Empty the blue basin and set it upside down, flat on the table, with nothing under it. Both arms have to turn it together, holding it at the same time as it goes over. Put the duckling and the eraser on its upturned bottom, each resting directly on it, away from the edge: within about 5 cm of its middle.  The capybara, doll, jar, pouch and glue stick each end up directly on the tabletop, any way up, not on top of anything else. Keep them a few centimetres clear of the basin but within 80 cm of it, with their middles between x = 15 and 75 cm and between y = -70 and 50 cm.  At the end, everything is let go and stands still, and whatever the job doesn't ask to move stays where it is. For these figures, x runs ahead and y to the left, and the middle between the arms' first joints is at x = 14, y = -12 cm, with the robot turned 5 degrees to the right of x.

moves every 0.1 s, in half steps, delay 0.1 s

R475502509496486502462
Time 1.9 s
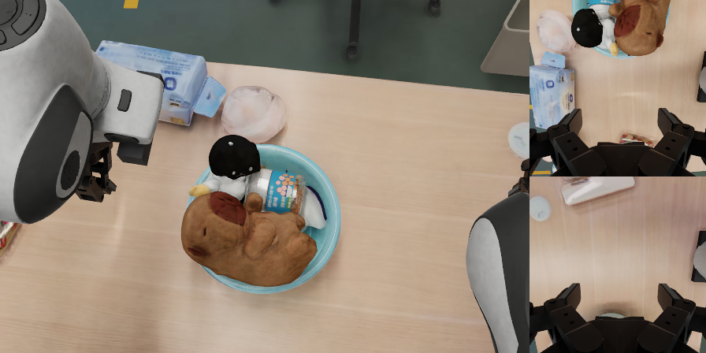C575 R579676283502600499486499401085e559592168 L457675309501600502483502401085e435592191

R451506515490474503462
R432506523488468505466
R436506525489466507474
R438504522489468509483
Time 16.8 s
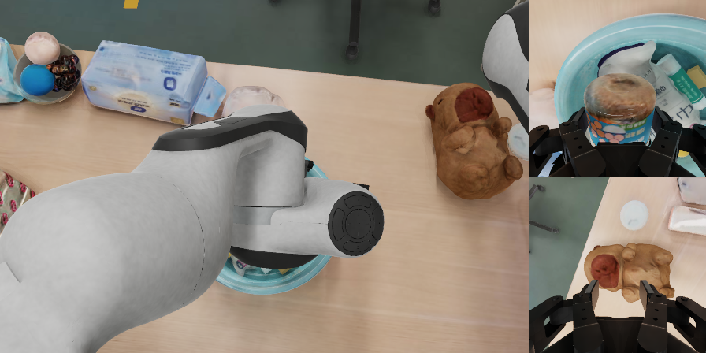C575 R595696339499600506532506405046e570588228 L510728306479593530484527405069e456587241

R498500498508480501500 L503430490
R498500498506484499500 L503432494496500502490
R496500500506486499500 L501434492
R496500500508486499500 L499434494494500501490
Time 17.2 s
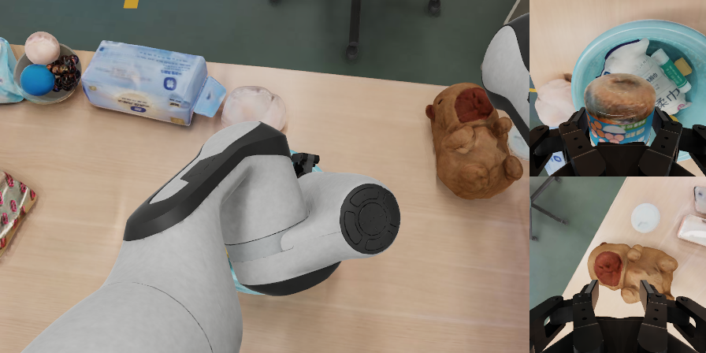C575 R594696339498599511544511411046e570587226 L511716303478594528484525404069e457585222

R498500498508484499500 L500422500
R500498498504490500500 L500448496
R485498493 L488454497496502500490
R473498493500498500500 L474452505494502501490
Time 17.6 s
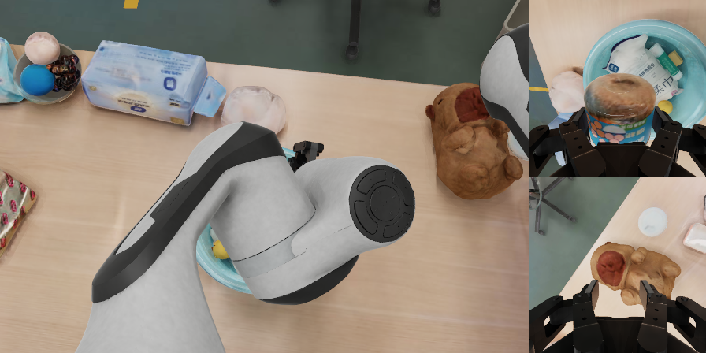C575 R594696339497599514550514415046e569586224 L510704303478594526483523404069e454586211

R473500491 L473442509
R462500486 L465458508496502502490
R448500481 L451480509494502501490
R427498479 L434490523
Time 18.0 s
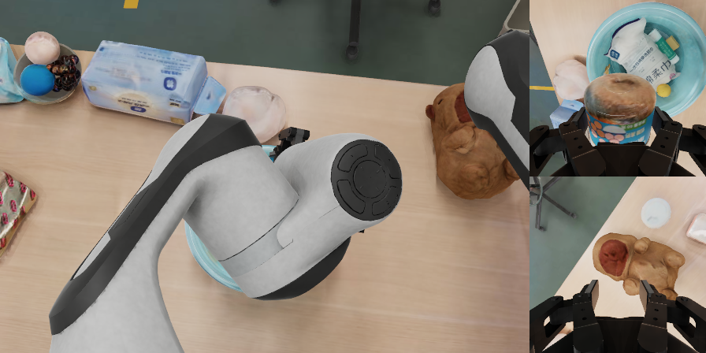C575 R585697336497599514551514415046e568586221 L502696306477595523482519403069e451587205

R429498479 L434492523498502500490
R439500478 L438500519496502500490
R437500478 L436500523
R433498479 L434498525
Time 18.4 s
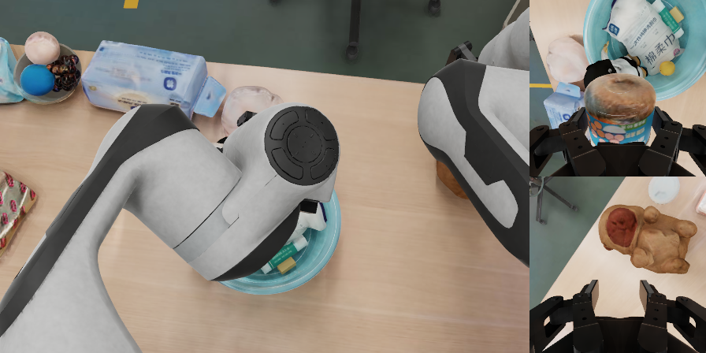C575 R571696332497599514551514415046e565585216 L488696310478595520482516403069e449587203

R436498481 L434498521498502502490
R438500480 L436498521
R438500480 L434498525496502500490
R435500479 L436502525
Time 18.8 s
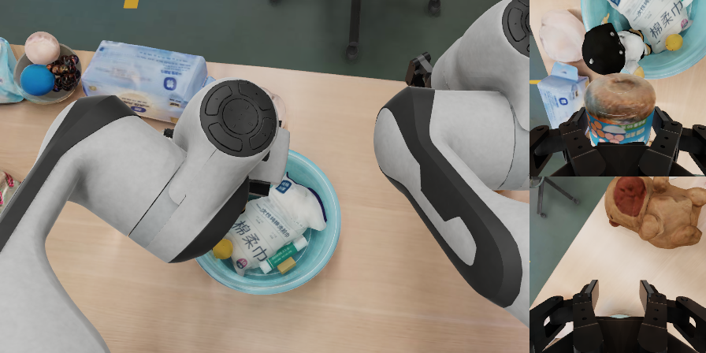C575 R557696328497599514551514415046e563584212 L474696315477595519481514403069e448587203

R435498479 L434504523
R435498479 L436508521498502500490
R436498481 L436510521
R436500481 L436512523496502500490
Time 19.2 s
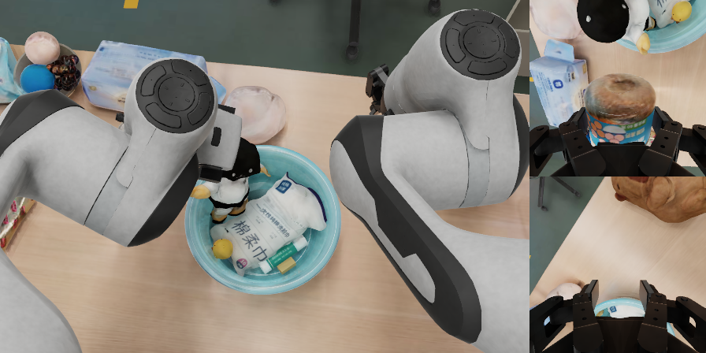C575 R543696324497599514551514415046e562584209 L461698319477596517481512403069e447587205

R436500481 L436516521
R435500479 L438520519498502502490
R438498480 L438522519498502502490
R436498481 L440524518
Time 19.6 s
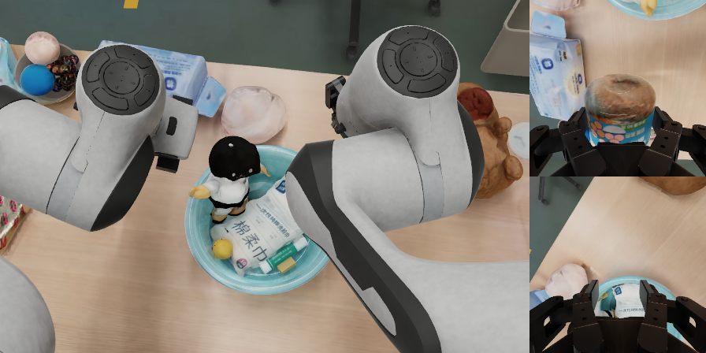C575 R529696320497599514551514415046e560584208 L448702322476596515480510403069e447585211

R436498481 L438526519498500500490
R436500481 L439528516498502500490
R436500481 L441530516
R436500482 L442530518498502500490
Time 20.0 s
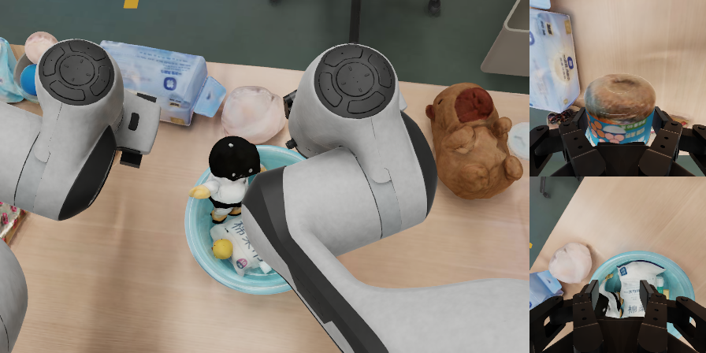C575 R516696315497599515551514415046e558584207 L435709325476596513480508402069e446584219

R434498483 L441530516
R436498482 L441530516496502500490
R436500482 L439530516
R438502482 L442532518
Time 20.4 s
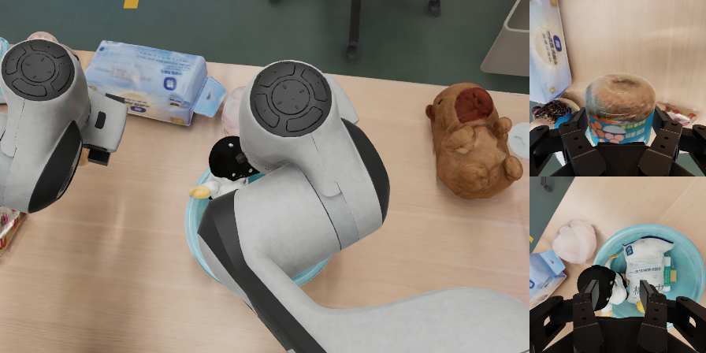C575 R502696311497599515551514415046e556584208 L423716327476597510479505402069e443584230

R440504484 L444534518500500502490
R446506485 L449538513498502502490
R449510489 L451538515498502500490
R455516493 L461542514498500500490
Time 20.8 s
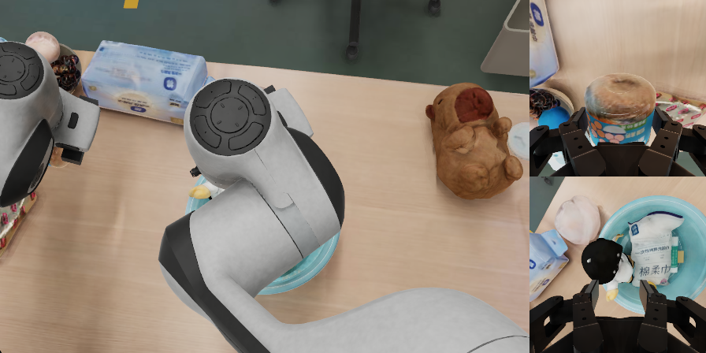C575 R490697308497599514551514415046e554585212 L412724329476597509478504402069e438585241

R457518494 L469544511496500500490
R464522498 L485544510
R470524499 L493542507
R484516502 L494522505
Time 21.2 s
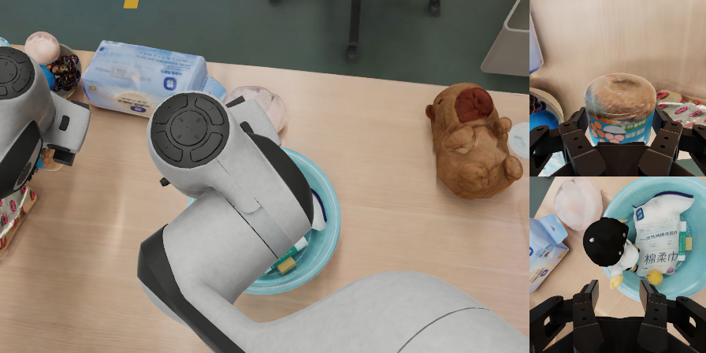C575 R483702307497599514551514415046e552586216 L409734330476597507478501402069e434588251

R488516501 L496520504500502502490
R490514501 L497518506
R488516501 L498522504
R490514503 L499520506
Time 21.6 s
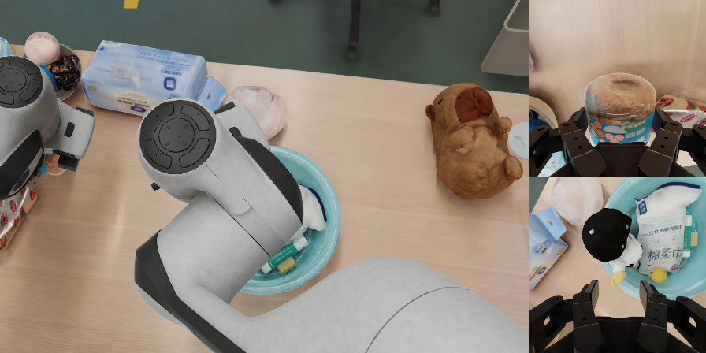C575 R480705306497599514551513415046e551586220 L409739330476597506477501403069e432590256

R492510505 L497510506
R492510503 L498512504500500500490
R494510503 L500510504
R498504502 L499508506
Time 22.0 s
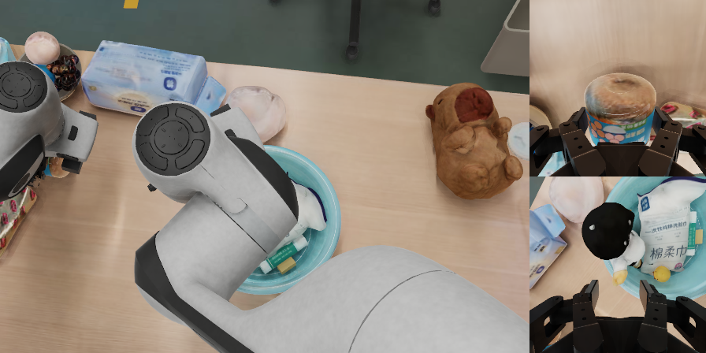C575 R479707307497599514551514415046e550587222 L408742330476597506478500403069e430591259

L498510504
L498514504
L498508504
L499500506
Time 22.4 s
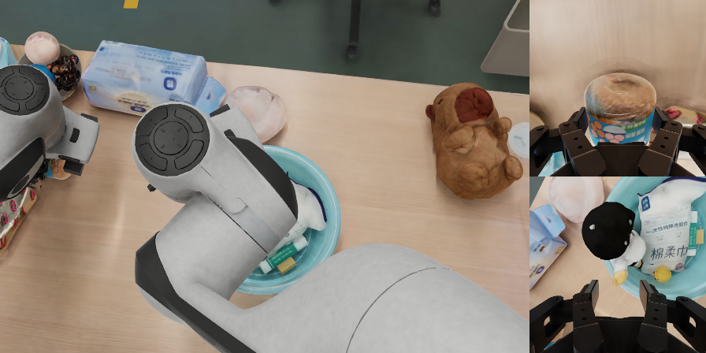C575 R479707307497599514551514415046e550587223 L408744330476597506478500403069e430593262

L498498504
L498498504
L498498504
L498498504
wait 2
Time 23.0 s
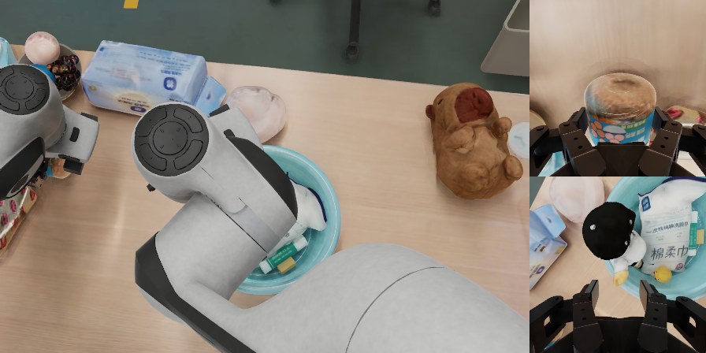C575 R479707307497599514551514415046e550587223 L408744330475597506478501403069e430593262

hold
R500518502 L500500500500500500516
R502538504 L500500500500500500516
R501550506500498502500 L508474499500500500516
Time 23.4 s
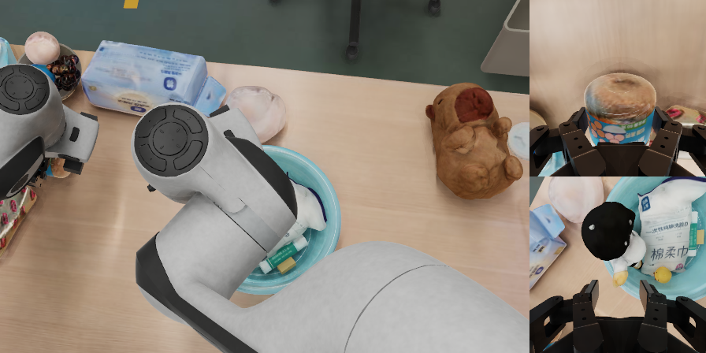C575 R479710307498599514551513415046e550588225 L408744331475597506478501403074e431592260

R501546506 L514450497500500500511
R501534506 L517428492
R500530504 L515430488
R500518504 L509460493
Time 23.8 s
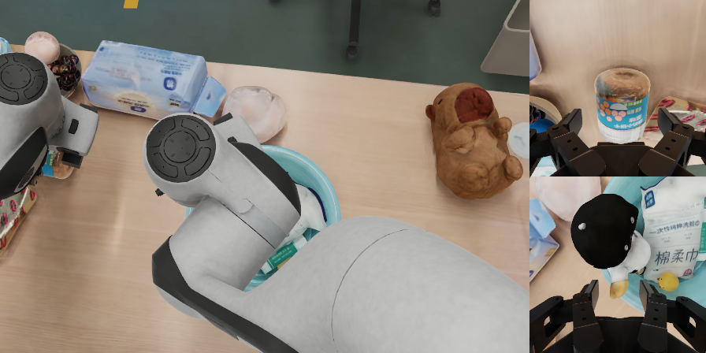C575 R480719308497599514552514415046e549590231 L411732330475597507478501403085e434588252

R498518504 L505470493493512489500
R498518504 L504470496488524481500
R498518502 L502472496490516485500
R498514504 L502470496493512487500
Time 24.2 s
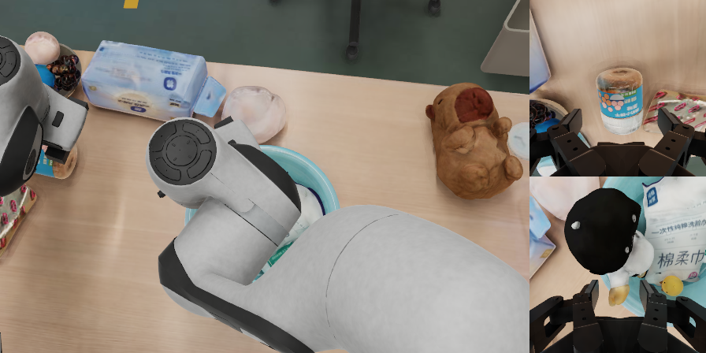C575 R479723309497599514552514415046e548591234 L411725330484599504468499405085e437586245

R500508504 L506480497495516486500
R498510500 L502474500494516484500
R500508500 L500480496497510492500
R500502502502500500460 L506488497497508492500
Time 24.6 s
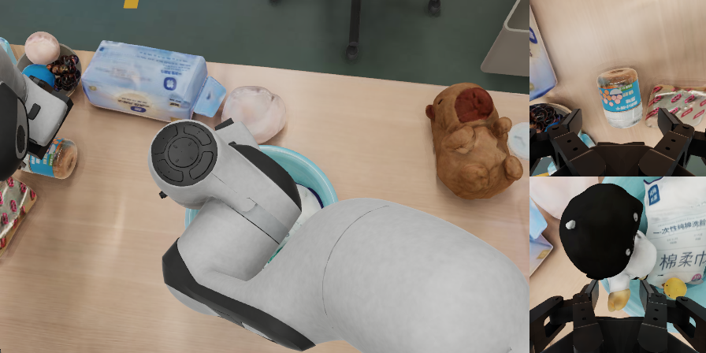C575 R479725309497599514552514415046e547592236 L411721330492600502458499409085e438585241

R500500502500500500460 L502490498497508490500
R500500500500500500460 L500484498497508490500
R500498500500500500466 L500482498497510492500
R500498500500500500475 L506486497497510492500
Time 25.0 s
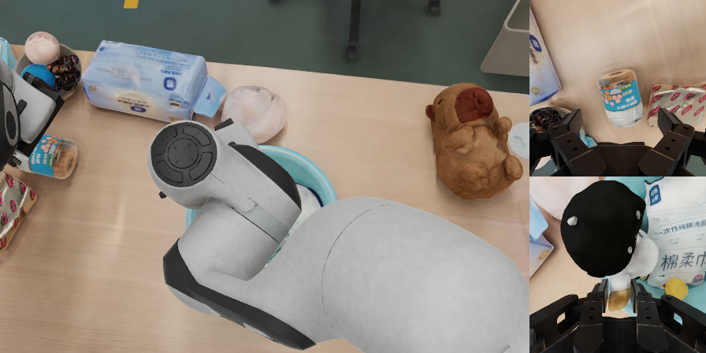C575 R479725309497599515551514415022e547592236 L411719330497600501453500412085e438585240

R500500500500500500479 L504490496497506492500
R500500498500500500480 L502494500
R500500498500500500481 L502498498
R500500498500500500481
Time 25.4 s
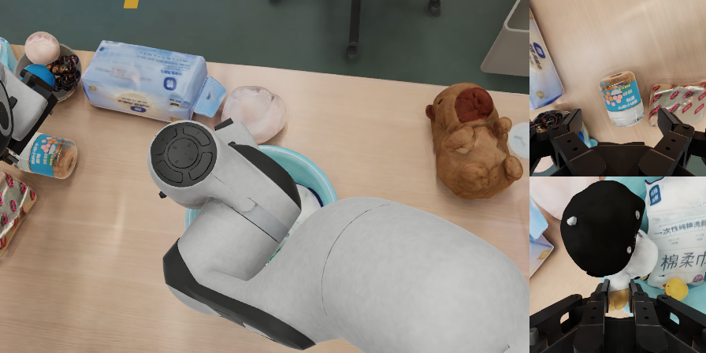C575 R479725309497599515552514415019e547592236 L411717330500600500450500413085e438585239

hold
hold
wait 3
R500472500
R500446500
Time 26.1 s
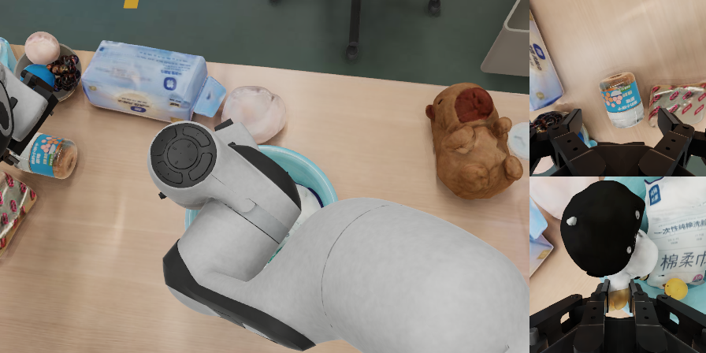C575 R479724309497599515551514415019e548591234 L411717330500600500450500413085e438585239

R502422500
R502422500
R500426500496500500490
R500426500494502501490
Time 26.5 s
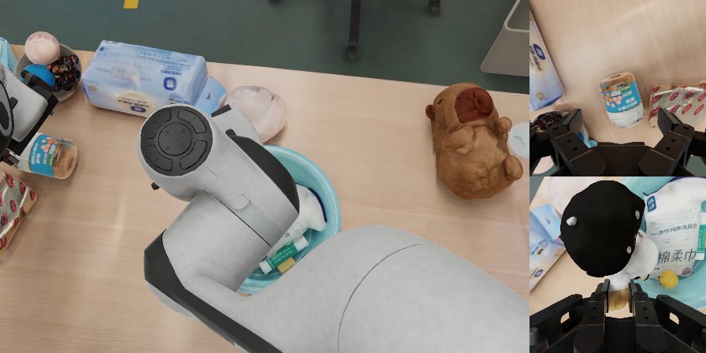C575 R480708309497599515551514415019e550588225 L412717330500600500450500413085e438585239

R506418503482508500490
R513414507474514499490
R534440521472512497490
R551472527478510498490
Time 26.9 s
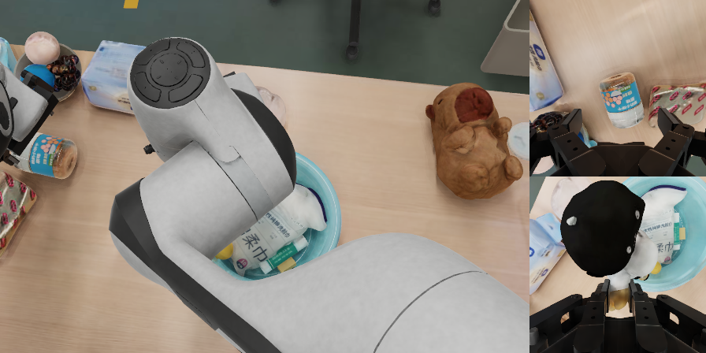C575 R483692310499600500544501410019e552587222 L412717330500600500450500413085e438585239

R559506528482510498490
R557506530484508500490
R555502528484506498490
R557504530484508498490
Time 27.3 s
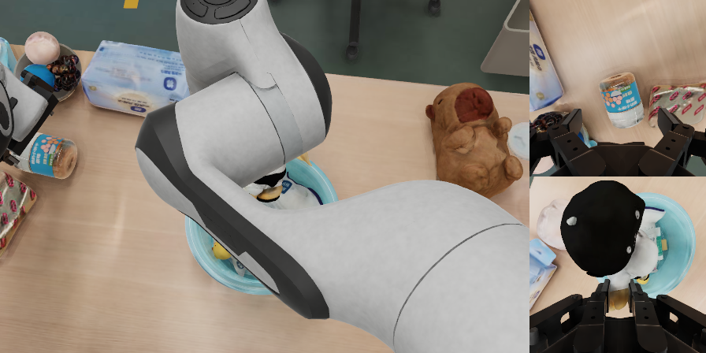C575 R496693316500599488538488408019e553588227 L412717330500600500450500413085e438585239

R559508530484508498490
R557508530484508498490
R559504530484508498490
R558504532484508498490
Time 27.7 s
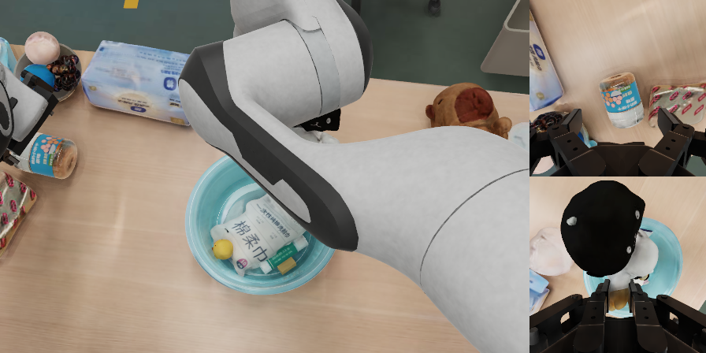C575 R509695321501597476531477408019e555590234 L412717330500600500450500413085e438585239

R560506532483508496490
R559506530483508496490
R559506530485506495490
R560506532485506495490
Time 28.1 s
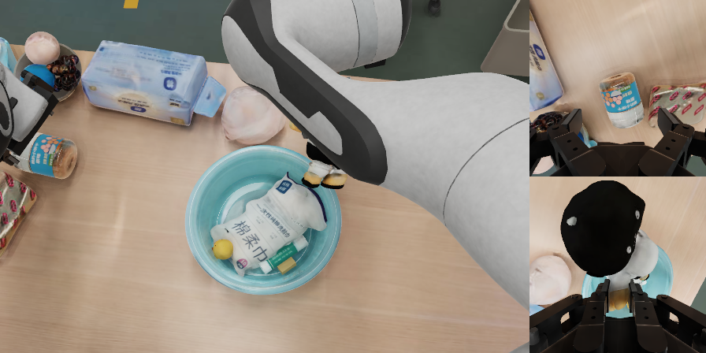C575 R521696327502594465524466409019e557595243 L412717330500600500450500413085e438585239

R560514532485506493490
R557518530483508494490
R553528529481508494490
R551532527479510492490
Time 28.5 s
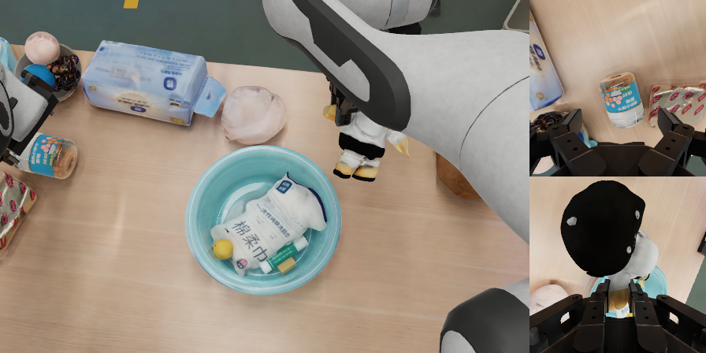C575 R533700332503589454517454413019e559602254 L412717330500600500450500413085e438585239

R539546524479510490490
R530554519479510490490
R513560511479508492490
R505562506481508492490
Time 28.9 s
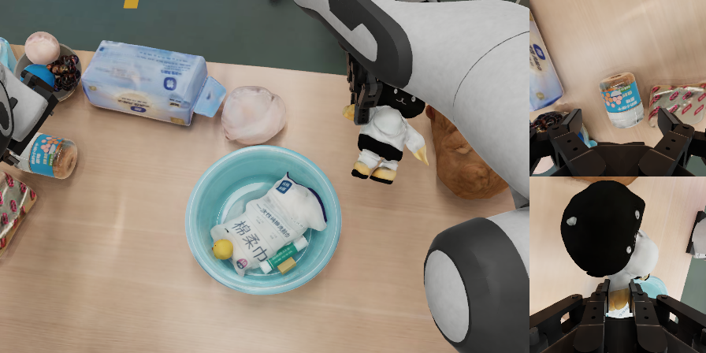C575 R540712335505580440508440420019e560613265 L412717330500600500450500413085e438585239

R498562504485506491490
R498558502489504493490
R498552502489504495490
R500550502489506495490
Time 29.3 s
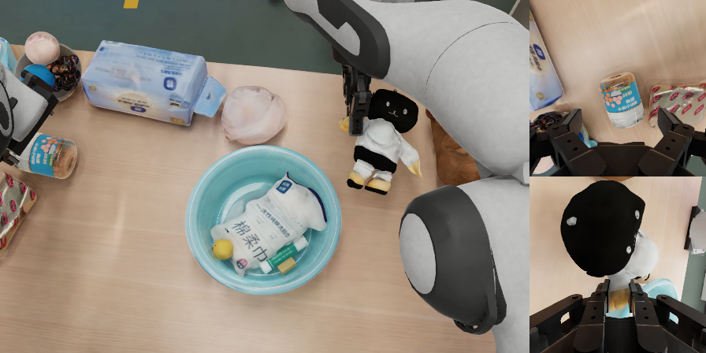C575 R539724334506574433501433426019e558625274 L412717330500600500450500413085e438585239

R500548504487506493490
R498546504487506493490
R498524504492502497490
R498518504494502497490
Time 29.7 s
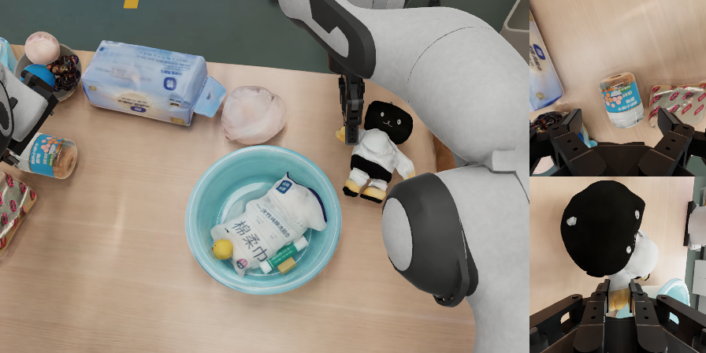C575 R539734334506568427496427432019e557635279 L412717330500600500450500413085e438585239

R502516502494502497490
R500524502494502497490
R500526504
R500512504498502498490
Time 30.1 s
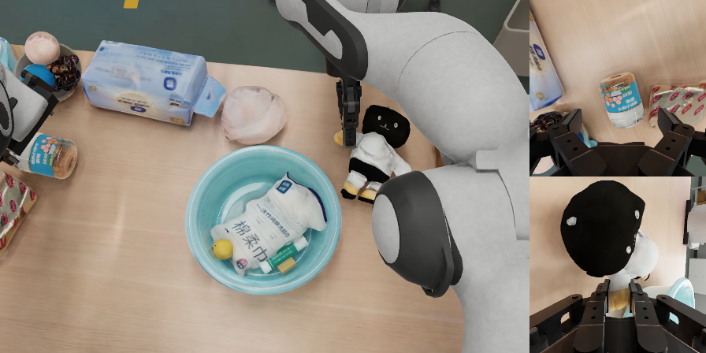C575 R539738334507565425494425434019e556641281 L412717330500600500450500413085e438585239

R500510502
R500514500
R500514500
R500512504
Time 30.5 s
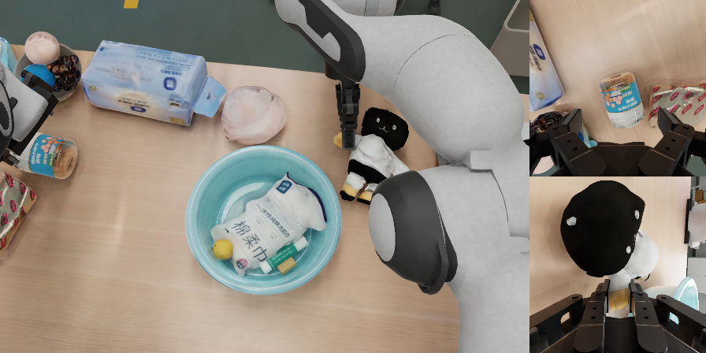C575 R539740334507565424493424435019e556644282 L412717330500600500450500413085e438585239

R500516502
R500514502
R500506502
R502498504
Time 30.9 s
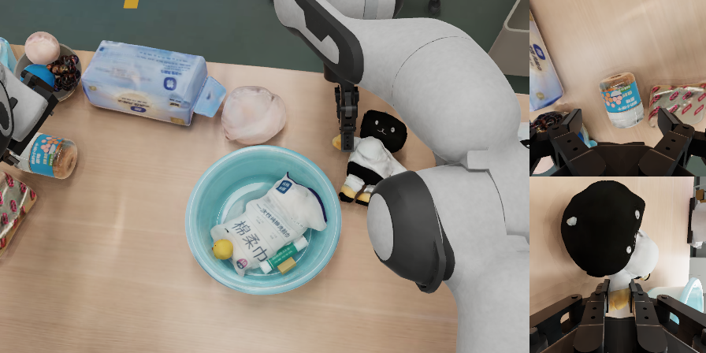C575 R539742334507565424493424435019e556645282 L412717330500600500450500413085e438585239

hold
hold
hold
hold
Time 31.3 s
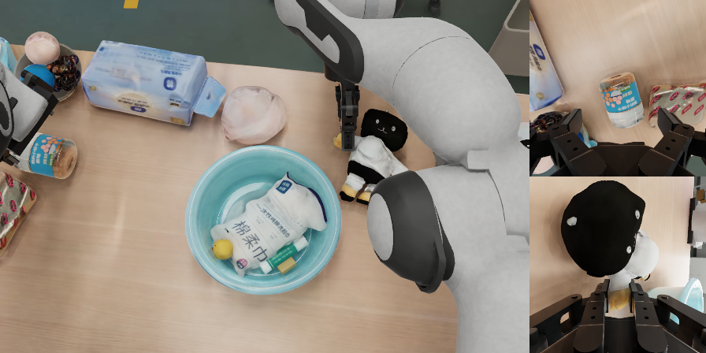C575 R539742334507565424493425435019e556645282 L412717330500600500450500413085e438585239

hold
R500500500498500500528
R500500500498500498528
R497476514500500500528
R496452524500500500520
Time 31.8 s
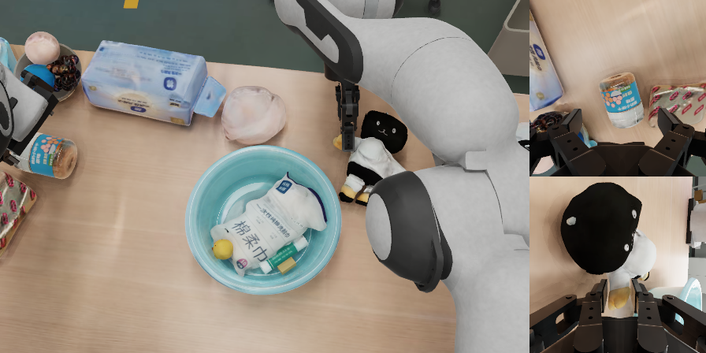C575 R539741335507564424493424435036e556643281 L412717330500600500450500413085e438585239

R499418514507496511511
R500408496516492520500
R491416471523492524500
R480432458521492524500
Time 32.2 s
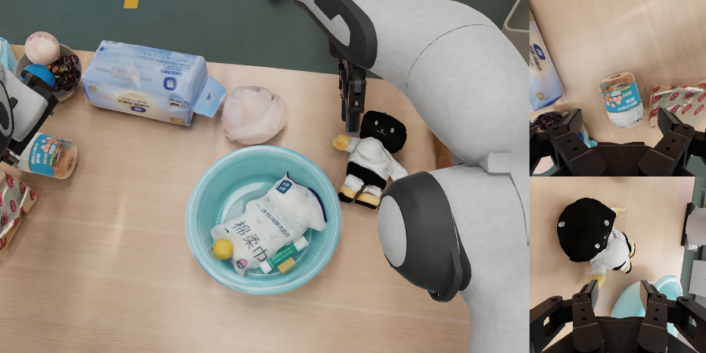C575 R538722336502572431505431428047e558631276 L412717330500600500450500413085e438585239

R465470451516492518500
R459486452516492516500
R453492451516492514500
R453492451513494513500
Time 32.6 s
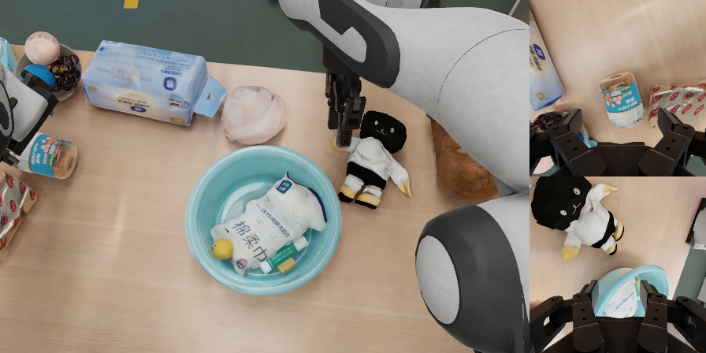C575 R529716327496580440518441421047e560611264 L412717330500600500450500413085e438585239

R453500451513494513500
R451502455513494513500
R451500453515492512500
R451498451515492512500
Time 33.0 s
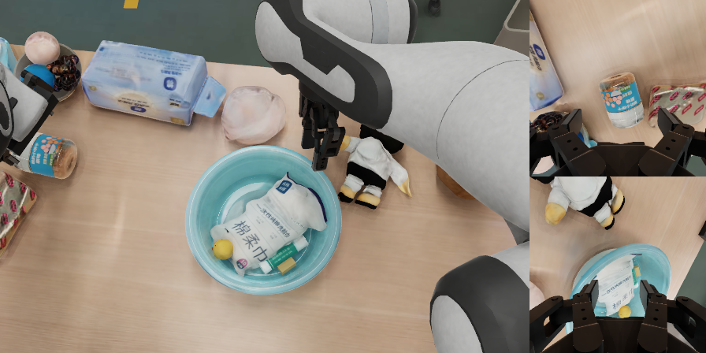C575 R519716318492584447527451417047e559602254 L412717330500600500450500413085e438585239

R451500453515492512500
R453500453515492512500
R451500453515492510500
R451500453515492510500
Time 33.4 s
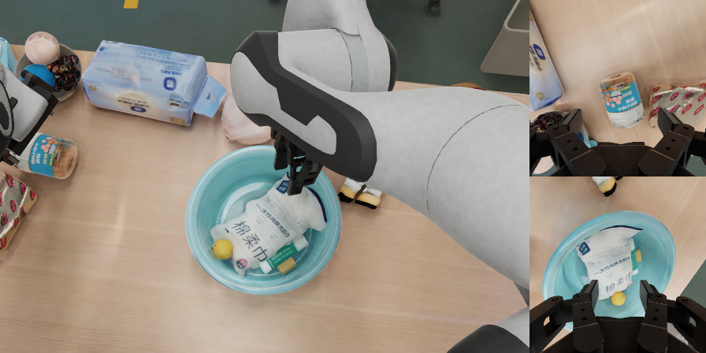C575 R509715309487589456536463414047e557595244 L412717330500600500450500413085e438585239

R453502455513492509500
R457502458513494509500
R462504460513494507500
R462506462513494507500
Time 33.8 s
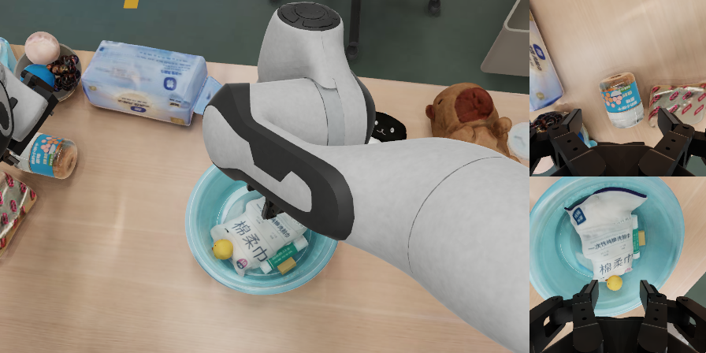C575 R499715301484592464542473413047e555591235 L412717330500600500450500413085e438585239

R464512465513494507500
R469518471513492509500
R486512483509496505500
R488516485509496505500
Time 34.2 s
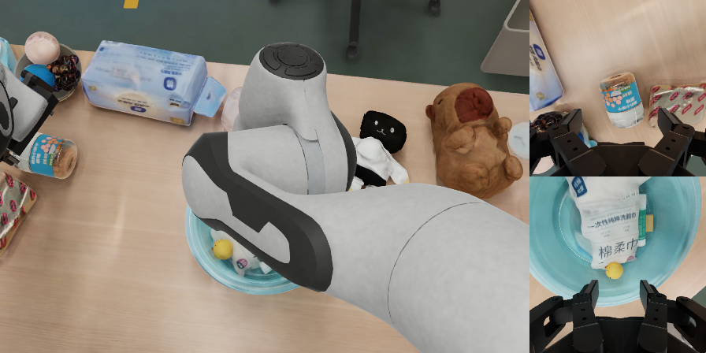C575 R493718295481594470547482414047e554589230 L412717330500600500450500413085e438585239

R489516489511494505500
R488520485509494505500
R493518489506496503500
R496514498506498503500
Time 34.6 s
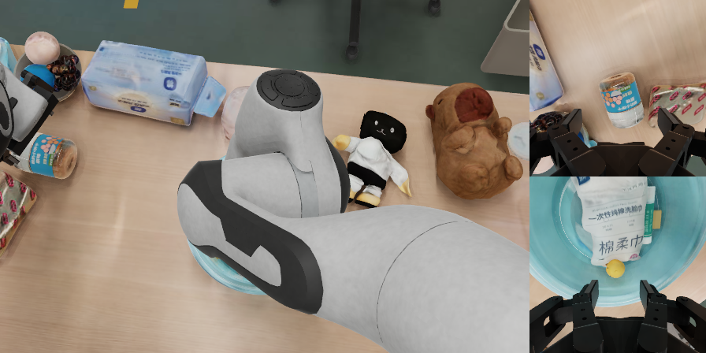C575 R491721293479594475551489415047e553589229 L412717330500600500450500413085e438585239

R498518498506498503500
R497516494
R498514496504496502500
R498514498
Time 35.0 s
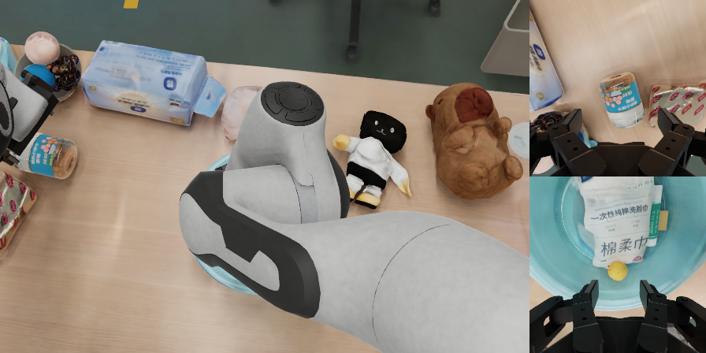C575 R491724293477595478553493415047e553589229 L412717330500600500450500413085e438585239

R496518496504498502500
R498512496
R498504498
hold
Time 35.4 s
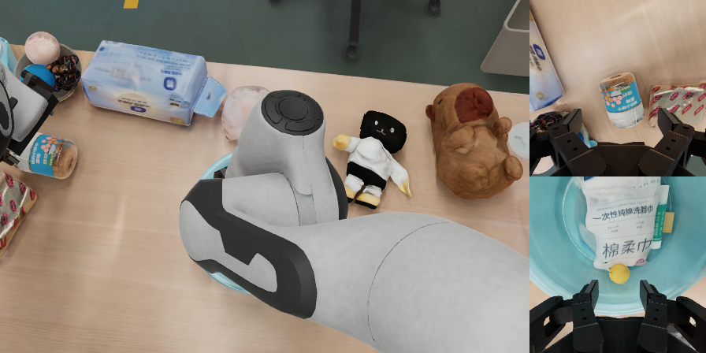C575 R490726293477595479553495416047e552589231 L412717330500600500450500413085e438585239

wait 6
R496518496
R491538491
R487550489
R489548493
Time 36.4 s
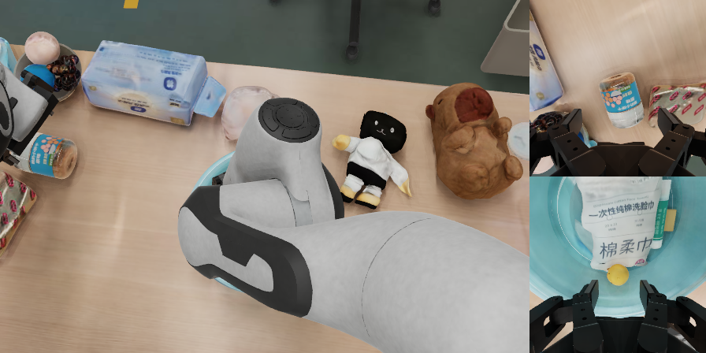C575 R489732291477595479553494416047e552591234 L412717330500600500450500413085e438585239

R492536497
R492532497
R494522497
R496518498
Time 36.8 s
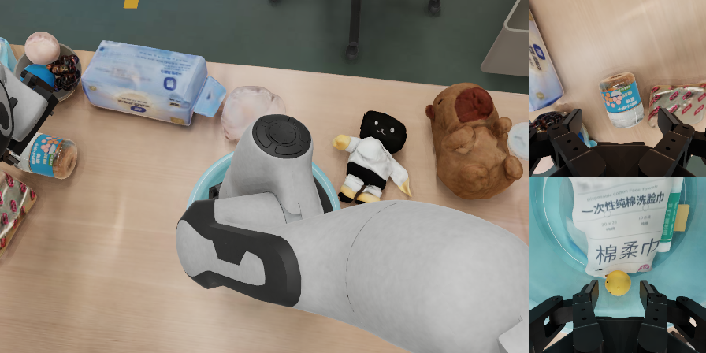C575 R487738289477595479553494416047e550593239 L412717330500600500450500413085e438585239

R498516500
R496520498
R496516498
R496512500
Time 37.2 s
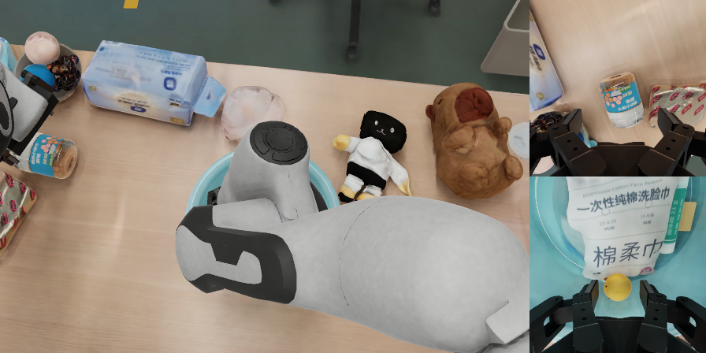C575 R487741289477595479553495416047e550595242 L412717330500600500450500413085e438585239

R498512500
R496516500
R498512500500502500460
R498506502500502500460
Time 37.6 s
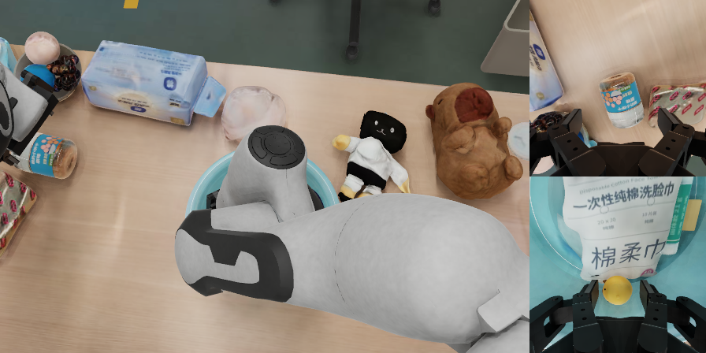C575 R486743288477595479553494415043e549596243 L412717330500600500450500413085e438585239

R500502502500500500460
R500502502500500500466
R500502502500500500469
R500502502500500500469
